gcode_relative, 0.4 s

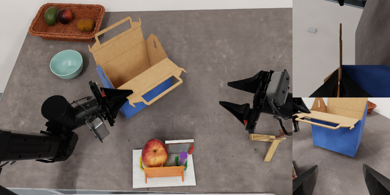R 293 -179 205, 46 80 -38, 87 -50 -1, 59. L 319 78 179, 43 -90 3, -16 -11 -98, 3. Camera -1 1 710, 50 5 -87, 0 -100 -5

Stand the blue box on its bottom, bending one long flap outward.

T1 G91 G1 X0.0 Y0.0 Z0.0 A0.0 B0.0 C0.0 S59.6
T2 G91 G1 X-13.5 Y2.6 Z-14.1 A3.6 B-4.8 C0.4 S0.0
